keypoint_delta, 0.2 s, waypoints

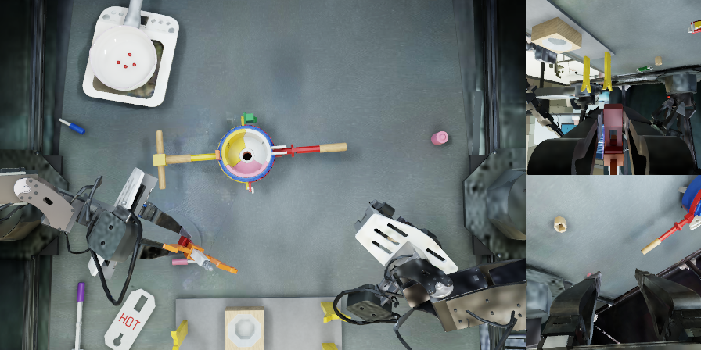R 195 691 -16, -6 91 40, -81 -28 51, 43. L -119 664 -55, 79 50 -37, 43 -1 90, 17. Camera 849, 0 100 7, 100 0 0

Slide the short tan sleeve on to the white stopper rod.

R495521509533502446558517491 L500500500494502487506501513
